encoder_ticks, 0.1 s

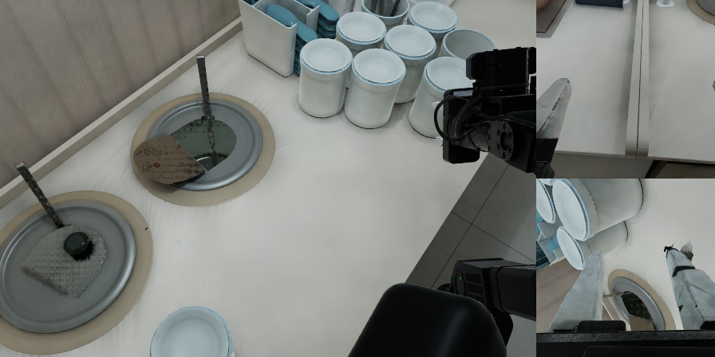R joints -54 62 -37 15 9 91, 169 -510 190, 46 -53 -71, -47 54 -70, 45. L joints 1 3 -3 3 0 -1, 130 330 166, 98 -1 -20, -1 -100 0, 101. Camera 137 22 716, 31 -45 -83, -82 -57 0
1436,2750,1628,2223,2147,3081,45,2054,2078,2017,2088,2046,2040,101

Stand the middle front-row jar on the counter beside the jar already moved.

1299,2891,1565,2180,2149,3089,45,2054,2078,2017,2088,2046,2040,101
